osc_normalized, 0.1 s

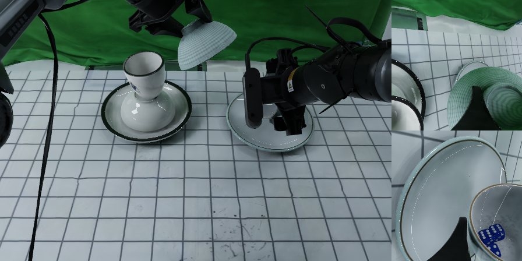R 482 -134 85, 62 12 -78, 77 13 63, 72. L 535 21 210, 40 -60 -70, -13 -79 60, 49. Camera 20 13 505, 67 0 -74, 1 -100 1

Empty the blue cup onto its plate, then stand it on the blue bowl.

[0.034, -0.015, -0.004, -0.086, 0.047, 0.065, 0.36, 0.000, 0.000, 0.000, 0.000, 0.000, 0.000, 0.86]
